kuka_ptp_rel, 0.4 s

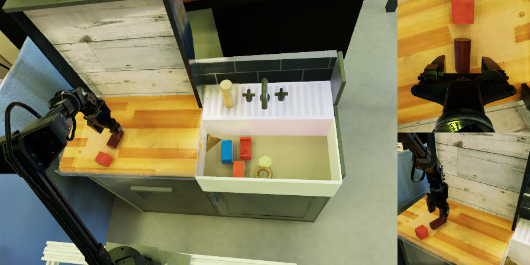R joints 28 33 5 2 50 39, 333 173 53, 1 1 -100, 21 98 1, 53. Camera 11 -251 700, 44 24 -87, 15 -97 -19

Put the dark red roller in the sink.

PTP_REL {A1 0.10, A2 4.22, A3 0.32, A4 0.18, A5 -4.57, A6 -0.07}
GRIP(54.6)
